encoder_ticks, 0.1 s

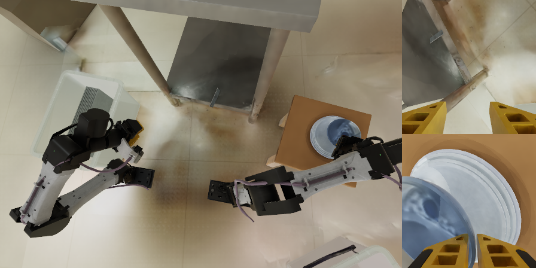R joints -64 100 89 -64 -17 40, 214 -548 370, 39 -9 -92, -90 17 -40, 5. L joints -26 44 60 -72 9 102, 154 128 435, 43 -38 -82, -63 52 -58, 36. Camera 31 -214 1126, 21 17 -96, 17 -98 -14
1325,3185,3060,1322,1851,2500,5,1749,2550,2731,1230,2152,3204,36

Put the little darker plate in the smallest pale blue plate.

1337,3193,3024,1339,1870,2495,0,1749,2550,2731,1230,2152,3204,36
